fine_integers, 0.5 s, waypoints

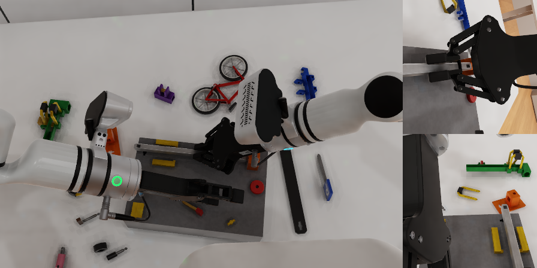R 372 6 74, 15 69 -71, 98 -21 0, 10. L 277 -16 124, -10 -87 -49, -25 -45 86, 62. Camera 87 33 753, 42 -4 -91, -10 -100 0
37151,563,7439,-19736,-15904,-8134,977,27710,-1563,12377,20544,-3241,445,6200

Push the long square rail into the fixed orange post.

37036,192,7417,-19753,-15905,-8137,0,27709,-1563,12377,20560,-3238,458,6200
